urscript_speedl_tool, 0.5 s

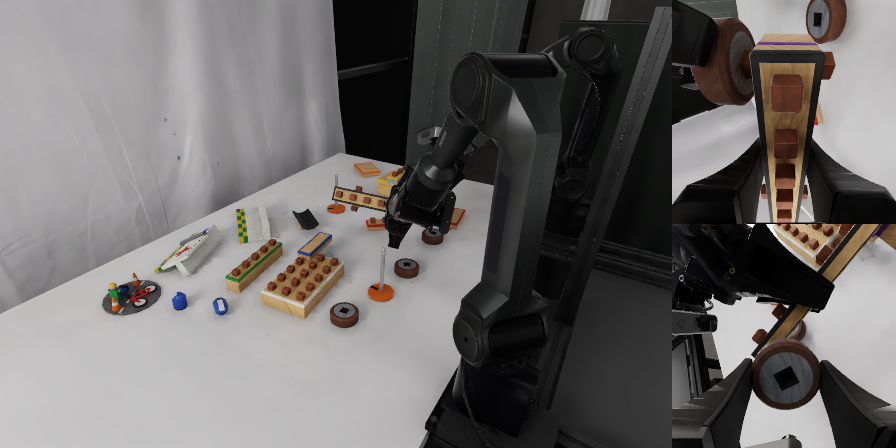R 208 357 807, -43 65 -63, -41 48 78, 51. L 133 378 786, 2 44 90, -23 87 -43, 31. Camera 497, 0 47 88, 100 0 0

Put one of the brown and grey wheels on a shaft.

speedl(in_tool([0.001, -0.001, -0.002, -0.40, -0.12, -0.11]), a=5) # right
rq_move(229) # right
speedl(in_tool([0.000, 0.002, 0.000, 0.00, 0.00, 0.00]), a=5) # left
rq_move(255) # left
